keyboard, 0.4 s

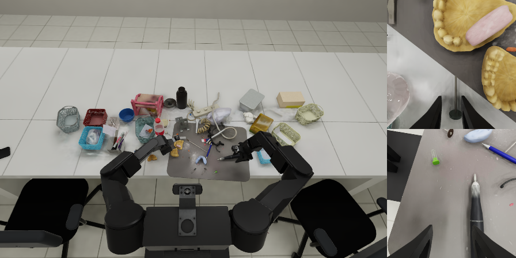R 280 1129 585, -50 86 -9, -19 0 98, 45. L -143 1199 680, 5 95 29, 50 23 -84, 22. Camera 1212, 2 82 57, 100 -3 0

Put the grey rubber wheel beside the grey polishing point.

L> d1 r1 x7
